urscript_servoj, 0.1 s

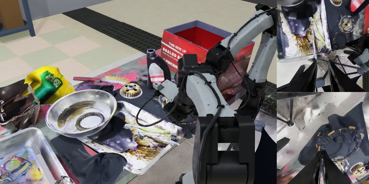R joints 55 83 47 -42 2 -73, 159 -89 57, 15 15 -98, 77 60 21, 9. L joints -55 61 55 -57 -8 -42, 162 115 177, 37 -30 -88, -24 -95 22, 30. Camera -112 740 741, 46 -68 -57, -83 -55 0
servoj([0.9661, 1.4498, 0.8226, -0.7340, 0.0363, -1.2670]) # right
rq_move(232) # right
servoj([-0.9676, 1.0721, 0.9643, -0.9920, -0.1361, -0.7393]) # left
rq_move(176) # left

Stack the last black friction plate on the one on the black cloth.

servoj([0.9776, 1.4341, 0.8175, -0.7135, 0.0482, -1.2419]) # right
rq_move(255) # right
